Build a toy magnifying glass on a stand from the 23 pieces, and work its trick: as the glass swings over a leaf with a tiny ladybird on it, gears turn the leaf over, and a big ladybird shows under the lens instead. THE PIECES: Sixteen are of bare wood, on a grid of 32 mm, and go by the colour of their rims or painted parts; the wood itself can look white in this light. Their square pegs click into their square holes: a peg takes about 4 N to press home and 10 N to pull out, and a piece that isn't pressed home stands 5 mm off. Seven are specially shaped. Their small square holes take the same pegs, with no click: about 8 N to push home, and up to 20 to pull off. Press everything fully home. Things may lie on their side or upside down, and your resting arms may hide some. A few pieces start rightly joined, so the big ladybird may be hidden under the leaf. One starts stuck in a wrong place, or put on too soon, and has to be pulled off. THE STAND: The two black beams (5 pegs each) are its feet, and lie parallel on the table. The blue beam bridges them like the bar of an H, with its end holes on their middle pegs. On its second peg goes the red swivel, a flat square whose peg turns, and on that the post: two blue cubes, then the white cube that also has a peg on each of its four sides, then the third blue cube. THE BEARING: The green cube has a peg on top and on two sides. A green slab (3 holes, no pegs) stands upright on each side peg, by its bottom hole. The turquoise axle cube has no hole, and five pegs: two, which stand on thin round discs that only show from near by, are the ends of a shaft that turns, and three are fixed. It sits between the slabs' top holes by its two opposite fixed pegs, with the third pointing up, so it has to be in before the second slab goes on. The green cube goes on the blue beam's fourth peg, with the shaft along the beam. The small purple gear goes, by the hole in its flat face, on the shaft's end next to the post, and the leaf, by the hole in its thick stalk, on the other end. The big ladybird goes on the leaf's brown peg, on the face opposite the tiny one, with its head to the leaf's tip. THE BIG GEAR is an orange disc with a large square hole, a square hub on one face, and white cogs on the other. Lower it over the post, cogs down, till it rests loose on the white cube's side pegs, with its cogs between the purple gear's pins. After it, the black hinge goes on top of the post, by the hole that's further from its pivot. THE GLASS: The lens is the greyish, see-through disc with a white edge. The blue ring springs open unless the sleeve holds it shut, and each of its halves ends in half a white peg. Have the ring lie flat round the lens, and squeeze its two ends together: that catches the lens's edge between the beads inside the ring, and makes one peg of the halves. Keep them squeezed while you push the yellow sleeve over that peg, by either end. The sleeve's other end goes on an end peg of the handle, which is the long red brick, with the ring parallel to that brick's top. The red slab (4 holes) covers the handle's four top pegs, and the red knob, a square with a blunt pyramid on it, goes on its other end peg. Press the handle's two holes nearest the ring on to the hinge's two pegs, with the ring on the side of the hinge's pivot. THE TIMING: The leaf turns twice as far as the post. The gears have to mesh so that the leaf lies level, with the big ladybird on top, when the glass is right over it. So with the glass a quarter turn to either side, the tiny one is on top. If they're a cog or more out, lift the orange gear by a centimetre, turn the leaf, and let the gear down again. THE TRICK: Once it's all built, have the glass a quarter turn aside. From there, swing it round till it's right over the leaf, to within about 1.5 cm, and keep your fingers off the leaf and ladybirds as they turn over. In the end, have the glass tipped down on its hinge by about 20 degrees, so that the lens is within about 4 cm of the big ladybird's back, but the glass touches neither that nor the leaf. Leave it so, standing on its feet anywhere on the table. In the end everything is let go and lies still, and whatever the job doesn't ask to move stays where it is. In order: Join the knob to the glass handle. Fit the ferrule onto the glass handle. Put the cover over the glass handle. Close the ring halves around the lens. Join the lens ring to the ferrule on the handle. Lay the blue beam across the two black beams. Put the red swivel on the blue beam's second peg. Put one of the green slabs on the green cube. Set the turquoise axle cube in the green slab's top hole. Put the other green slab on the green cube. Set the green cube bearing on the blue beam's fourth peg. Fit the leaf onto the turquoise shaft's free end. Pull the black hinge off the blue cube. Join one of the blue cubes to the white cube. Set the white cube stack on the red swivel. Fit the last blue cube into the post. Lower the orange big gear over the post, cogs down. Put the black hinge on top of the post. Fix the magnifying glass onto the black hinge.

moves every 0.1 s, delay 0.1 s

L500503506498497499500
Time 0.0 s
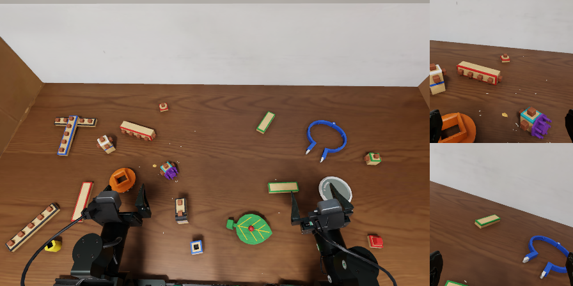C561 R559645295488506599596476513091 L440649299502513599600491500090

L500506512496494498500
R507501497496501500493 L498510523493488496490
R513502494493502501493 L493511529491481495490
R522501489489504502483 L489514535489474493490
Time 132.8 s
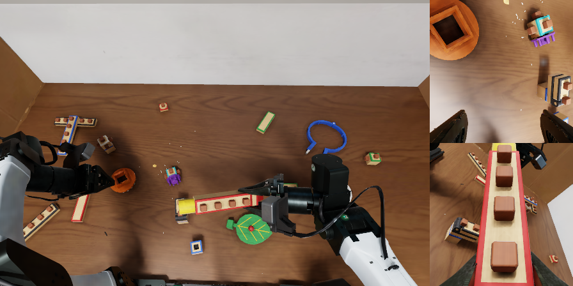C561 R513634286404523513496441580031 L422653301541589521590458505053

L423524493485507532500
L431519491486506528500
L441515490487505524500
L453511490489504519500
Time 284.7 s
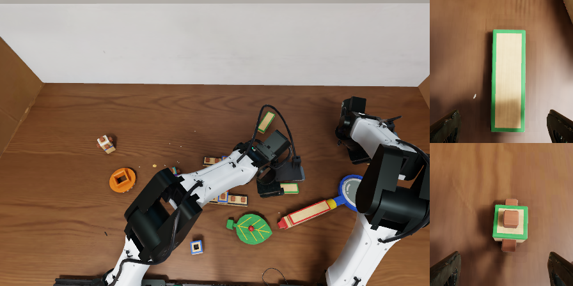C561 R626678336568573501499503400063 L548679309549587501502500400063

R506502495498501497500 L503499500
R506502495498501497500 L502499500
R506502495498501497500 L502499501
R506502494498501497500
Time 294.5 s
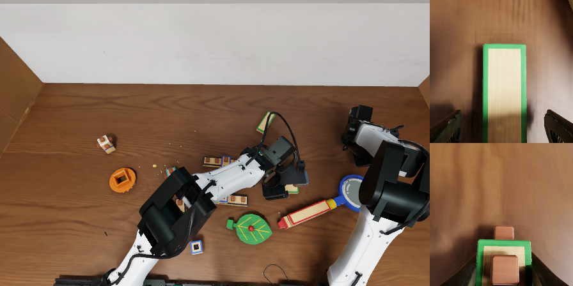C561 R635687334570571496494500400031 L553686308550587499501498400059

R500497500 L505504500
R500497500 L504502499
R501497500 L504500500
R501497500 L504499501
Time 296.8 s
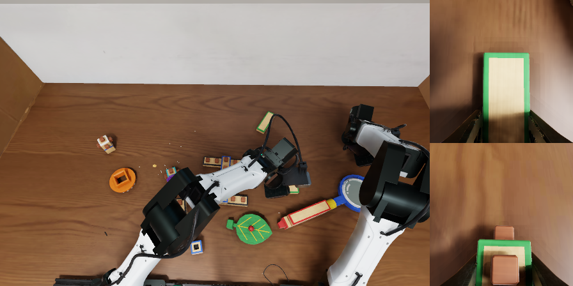C561 R635686334570571496494501400031 L555688308550586499501499400031

L499500500500500500469
L499500500500500500469
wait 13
R499485500501500500490
R499470501502500499490
R491465501502496501490
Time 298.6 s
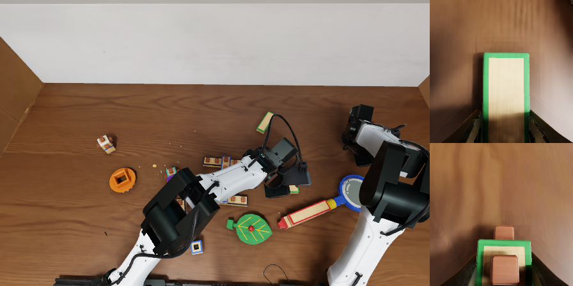C561 R635686333570571495494499400031 L555688309551586500501499400031

R485460504504492503490
R473466505504484507490 L502488501
R462478503502476511490 L504475502501500499490
R455488504500470513490 L508459506502501496490
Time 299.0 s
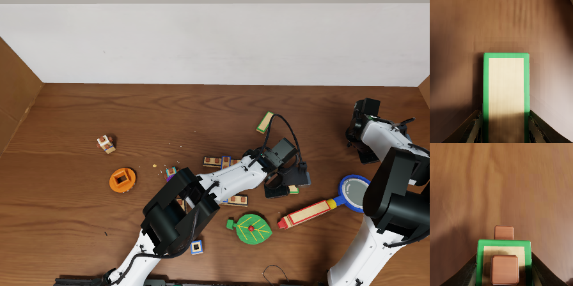C561 R631675333569573503500503400031 L554688308549587499501498400031

R451490504499466513490 L513444510503501494490
R449489504500464512490 L515426516503502488490
R448487503501462512490 L516413520504503483490
R447487502501461510490 L510405518504506478490
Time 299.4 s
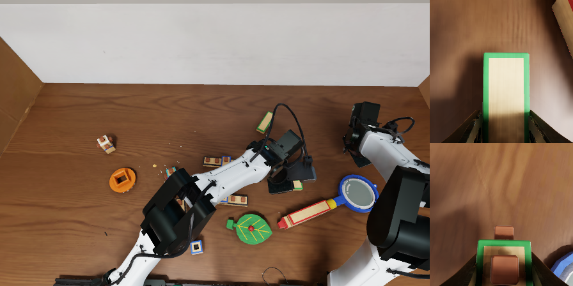C561 R618671333557579523529507404031 L556678309550586498501497400031

R445487502502460509490 L503398516505507476490
R444487501503460507490 L494399506505509474490
R443486500504459506490 L489402498506511474490
R443485498505459505490 L481406490508513473490
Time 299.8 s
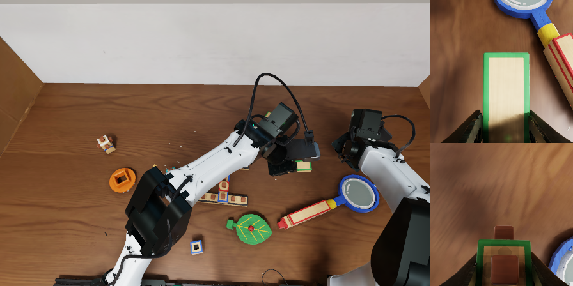C561 R604666332540581543559514420031 L556654316567574498498500400031

R442484497506458504490 L474414483508514473490
R442483495508458503490 L465425475509515474490
R441483494509457502490 L459430470511516474490
R441483491510457501490 L452438462513516474490
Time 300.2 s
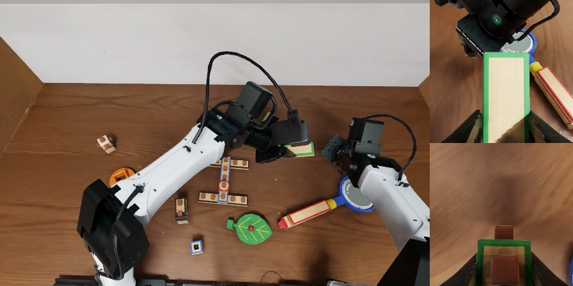C561 R589661331519578560583520447031 L547630314584554498490512401031

R440483490511457500490 L447444457515516474490
R440482487512457499490 L443456449515516477490
R441481486513458498490 L441465446516516479490
R442481483515458498490 L441478444516516481490
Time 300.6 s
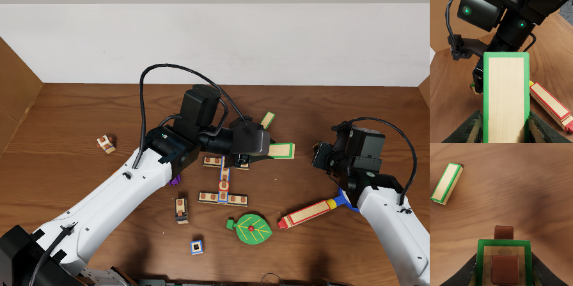C561 R574655328496570571596522483031 L529615304595530495486531406031

R442481482516458497490 L441487444516515482490
R443482478517459497490 L449498449514514486490
R443481477518459497490 L457504455511513489490
R444481474519460497490 L477507467509511492490
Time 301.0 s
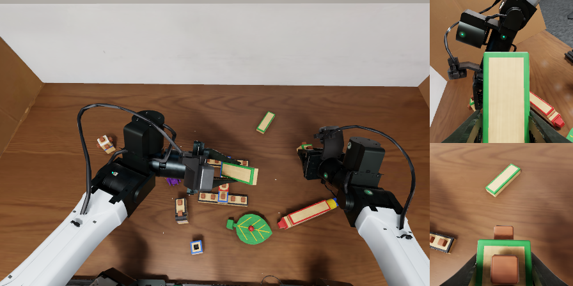C561 R560649323473559576596517521031 L510612291598515490484547413031

R446481472520460496490 L492508476507509494490
R448482470520461496490 L505511486503507496490
R449482469521462496490 L512514493498504499490
R451483467522463497490 L512513495495503500490
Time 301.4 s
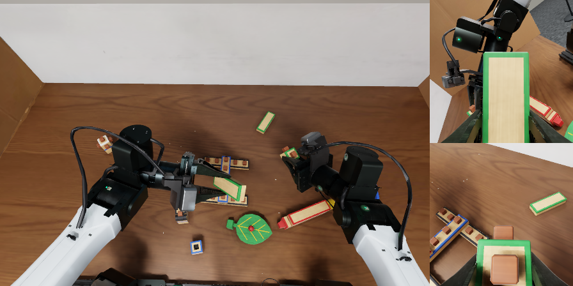C561 R546643317450547573584505554031 L507615286598509485482558420031

R453484465523464497490 L510513498493501502490
R455485463523465498490 L505510500494500502490
R457486462524465498490 L503507500495500502490
R460487461524466498490 L501506500496500501490
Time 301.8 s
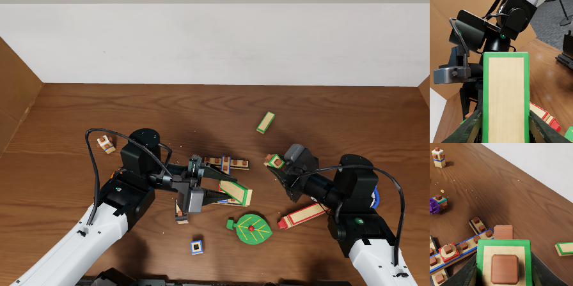C561 R533637309431534564564485576031 L510617285598509483481556419031

R462488459524467498490 L501504500497500501490
R464489459524468499490 L501505499497500501490
R467490459524470499490 L501505499497500501490
R472493463520473500490 L501505499497500501490
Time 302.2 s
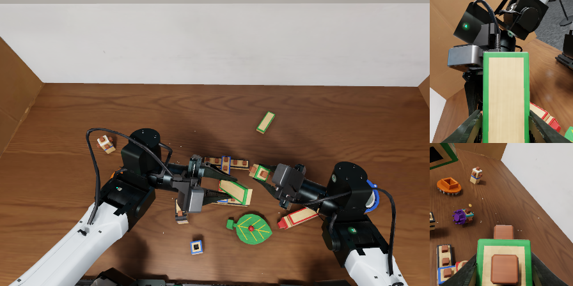C561 R523633300416522550540463584031 L510617285598509483481555419031

R477495466518476500490 L501505499497500501490
R482497472514480500490 L501505499497500501490
R486499475510484500490 L501505499497500501490
R491500481507488500490 L501504500
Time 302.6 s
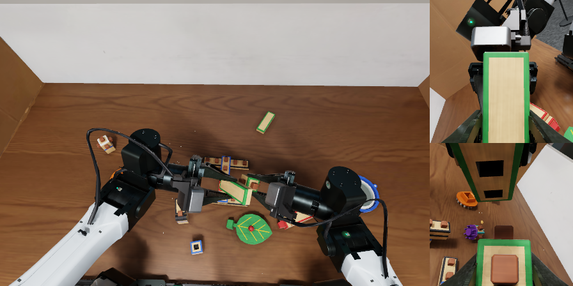C561 R517631294408515537524448582031 L510617285598509483480555419031

R494501485504491501490 L501503500
R495502488502492501490 L501503500
R496502489501493501490 L501503499
R496500492501494501490 L500500498499500500490
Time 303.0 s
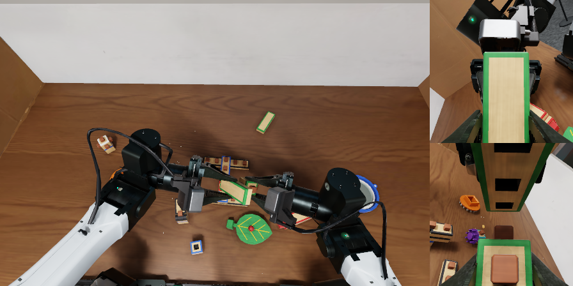C561 R516630292407514534521445581031 L510617285598509483480554418031

R497499496501494501490 L500498497500500500490
R497499496501494501490 L500498497
R497499495500494501490 L500498497
R497497494501495501490 L500498497
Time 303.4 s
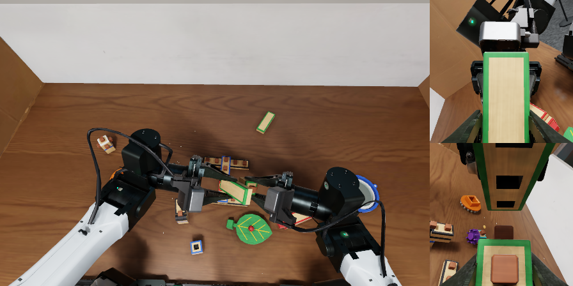C561 R515630292407514533521445581031 L510617285598509483481554418031

R497497494502495501490 L500498497
R497497494502495501490 L500498497
R497497494502495501490 L500498497
R497497494501495501490 L499499498
R497498494501495501490
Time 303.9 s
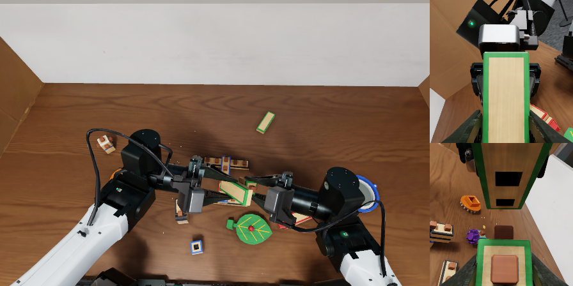C561 R515630292407514533521445581031 L510617284598509483481555419031

R497498494501495501490
R497498494501495501490
R498498494501495501490
R498498494501495501490
R498498495501496500490
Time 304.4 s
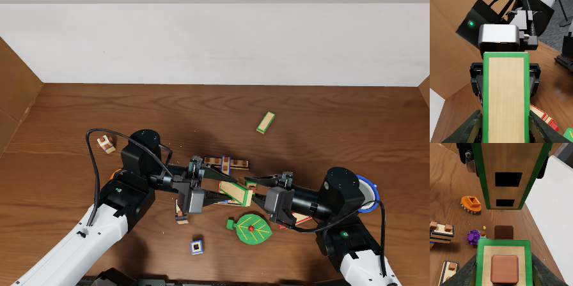C561 R515630292406514533520445581031 L510617284598509483480554418031

R498498496501496500490
R498498496501496500490
R498497496501496500490
R498497496501496501490
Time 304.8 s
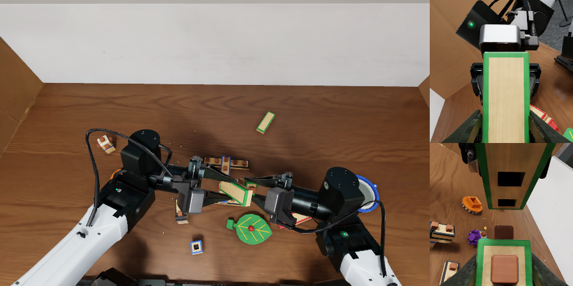C561 R515630292406514532519445581031 L510617284598509483480554418031

R498496497502496501490
R498496497501496501490
R498497497501497501490
R498497497501497501490
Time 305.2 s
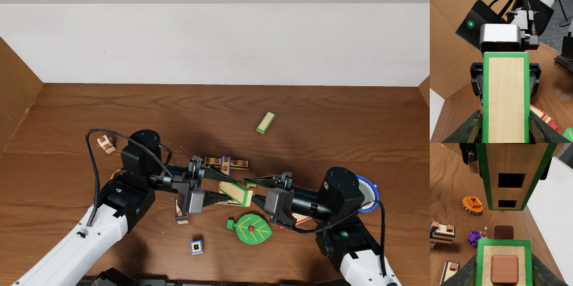C561 R515630291406514532519444581031 L510617284598509483480554418031

R498498497500497500490
R498499497500497500490
R499498497
R498497497501497501490
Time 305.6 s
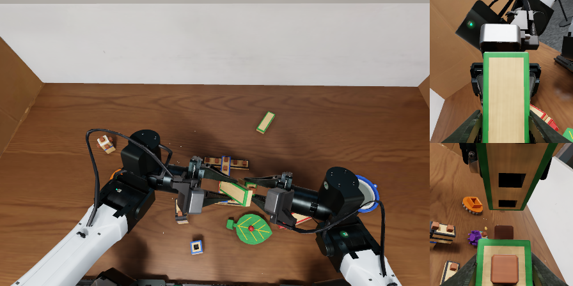C561 R515630291406514532519444581031 L510617284598509483480554418031

R498497497501497501490
R498497497501497501490 L502495501502500499490
R499498497 L504491502503500499490
R499498497 L505490503504500498490
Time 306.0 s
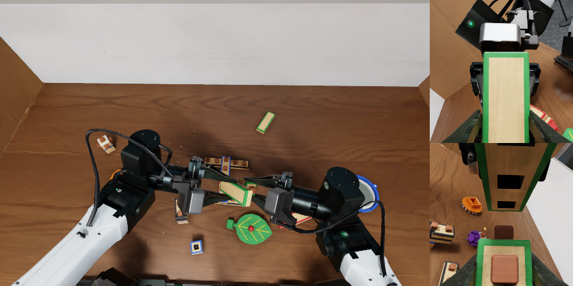C561 R515630292406514532519444580031 L510617284598509483480554418031

R498499497500497500490 L507490503504500498490
R498499496500497500490 L506495502
R498498497500497500490 L505500502500500500490
R499498497500497500490 L504505502499499501490
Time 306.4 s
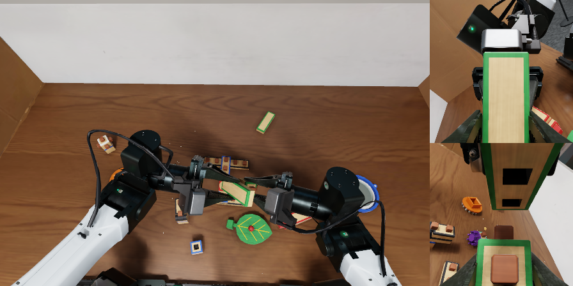C561 R515630291406514532519444581031 L511616284598508482481557420031

R499497497501497501490 L504508502498499501490
R498496498501497501490 L504511502497499502490
R498497497501497501490 L503508502
R498498497500497500490 L504506503
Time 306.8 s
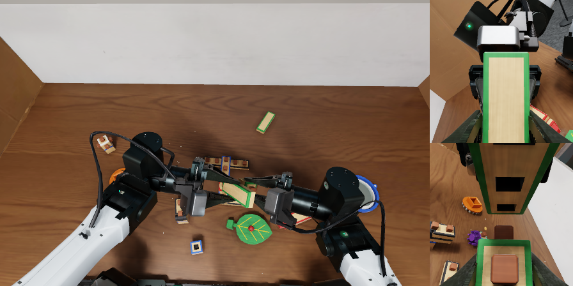C561 R515630291406514532519444581031 L511617284598509483481556419031

R498498497500497500490 L505506503
R499497497500497501490 L505507503
R498496498501497501490 L505507504
R498497497501497501490 L504506504
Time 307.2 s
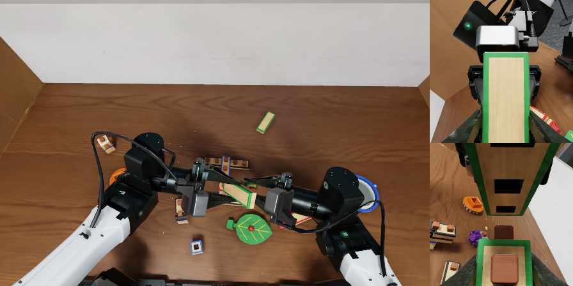C561 R515631291406514532519445581031 L512618283598509483480555419031

R498497497501497501490 L504505504
R499497497501497500490 L503504503
R499498497 L503504503
R498498497500497501490 L503504503
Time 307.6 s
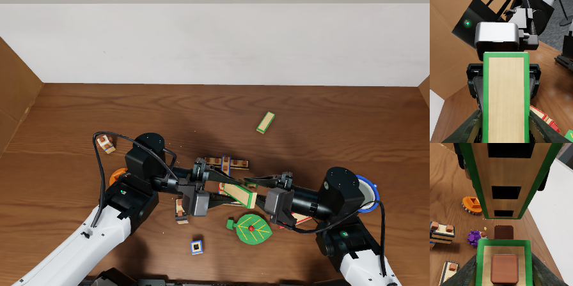C561 R515630291406514532519444581031 L512618284598509483480555419031

R498497497501497501490 L503504503
R498497497501497501490 L503504503
R499498497 L503504503
R499498497 L502502502
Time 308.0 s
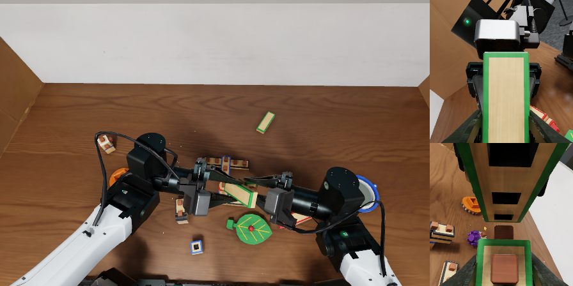C561 R515630292406514532519444580031 L512619284598509483480555419031

R498498497500497500490
R498498497500497500490
R498498497500497501490
R498497497501497501490
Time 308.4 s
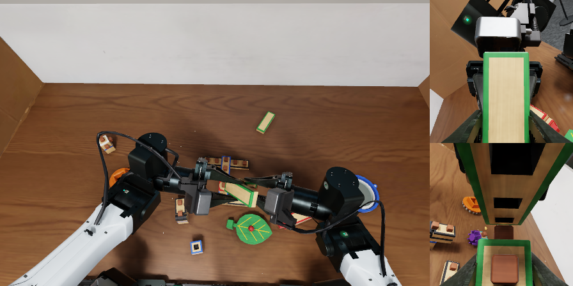C561 R515630291406514532519444581031 L513619284598510483480554418031

R499497497
R499498497
R498498497500497500490
R498498497500497500490 L501500500
R498498497500497501490 L503500500501501499490
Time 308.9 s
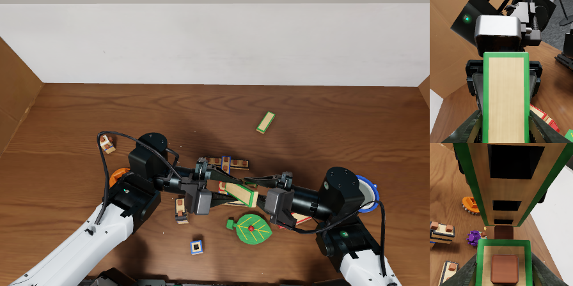C561 R515630291406514532519444581031 L513619284598510483480554418031

R498497497501497501490 L503500500
R498497497 L502502500
R499498497 L501502500
R499498497
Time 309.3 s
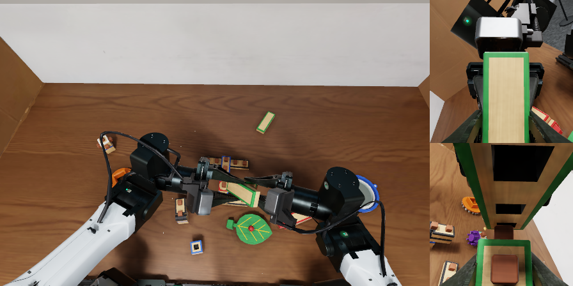C561 R515630292406514532519444580031 L514619284598509482480555419031

R498498497500497500490 L501502500
R498498497500497500490 L502502500
R498498497500497501490 L502502500
R498497497501497501490 L501503500
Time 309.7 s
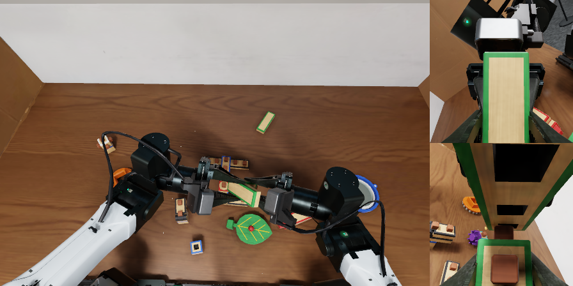C561 R515630291406514532519444581031 L514619284598509482480555419031

R498497497500497501490 L501502500
R498497497500497501490 L501503500
R498497497500497501490 L501503500
R498498497500497501490 L501503500
R498497497500497501490 L501503500
R498497497500497501490 L501503500
R498497497500497501490 L501503500
R498497497500497501490 L501503500
R498497496500497501490 L501502499
R498497496500497501490 L500502499
R498497496500497501490 L500502499
R498497496500497501490 L495489497503500499490
R498497496501497501490 L490476496507500497490
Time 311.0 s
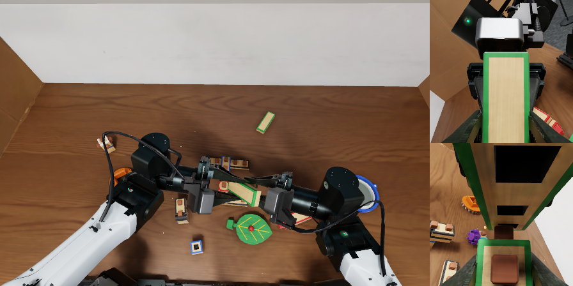C561 R515631292406514532519444581031 L514619285598509482480555419031

R498497496500497501490 L489473496508500496490
R499498498 L490470496511501495490
R499499499 L491474497510501496490
L493477498509502496490
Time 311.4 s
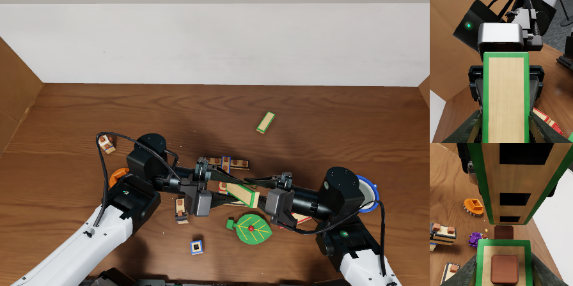C561 R515630291406513530518444581031 L513617284598509483481556419031

L495485499506502497490
L496491499504501498490
L497496500502501499490
L498500500501501499490
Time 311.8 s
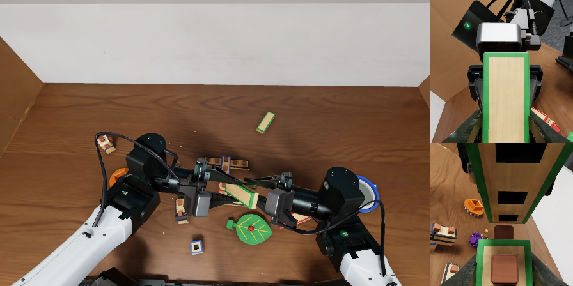C561 R515630291405513530518444581031 L513617283598509482481556419031

L498503500500501500490
L498505500499501500490
L498503499499501500490
L499502500
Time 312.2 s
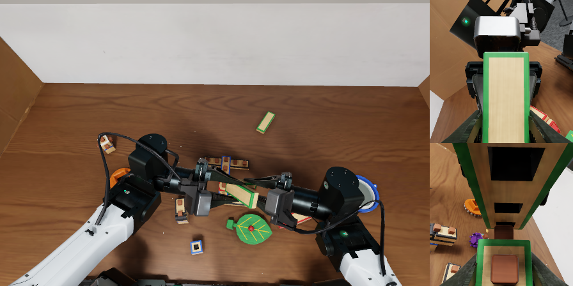C561 R515630291405513530518444581031 L513619284598509482480555419031

L500499500
hold
R500498500 L500499500
R500498500
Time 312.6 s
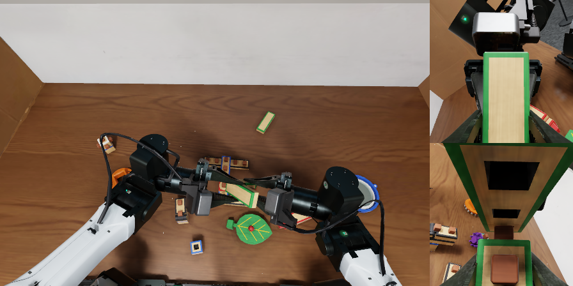C561 R515630291406513530518445581031 L513620284598509482480555419031

R500498500 L500500500
R500497499 L501500499
R500497499 L501500499
R500497499 L502501499
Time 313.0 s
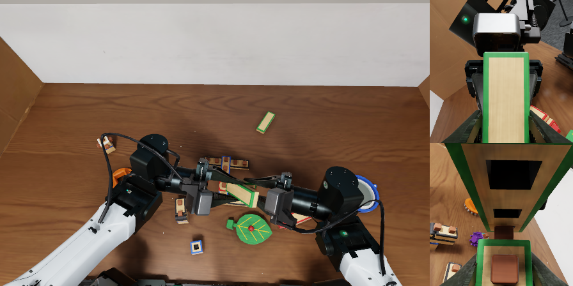C561 R515631291406514530518445582031 L513620284598509482480555419031

R500497499 L502501500
R500496499 L502501500
R499496499 L502501499
R499496499 L502501499
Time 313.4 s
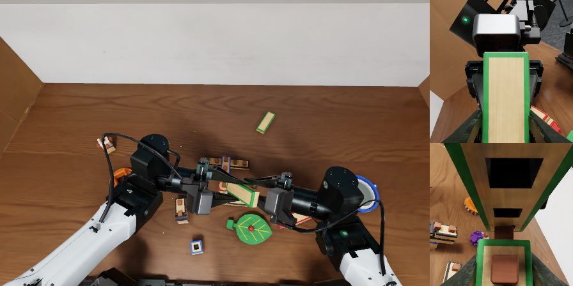C561 R515631291406514531518445582031 L513620284598509482480555419031

R499496499 L501501499
R499496498 L501501498
R499496498502498500490 L501501498
R499496498502498500490 L501501498
R499495498503498500490
R499495498503498501490
